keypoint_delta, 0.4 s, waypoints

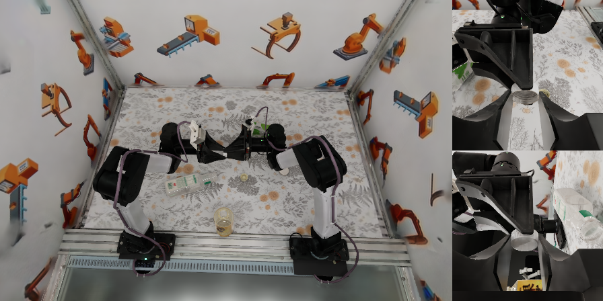R -5 807 449, -100 1 4, 1 100 -3, 32. L -22 803 445, 100 0 -3, -3 -2 -100, 31. Camera 942, -1 87 49, 100 1 0

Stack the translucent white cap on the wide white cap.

R500501500500504500500494500 L500500500499500504499498495
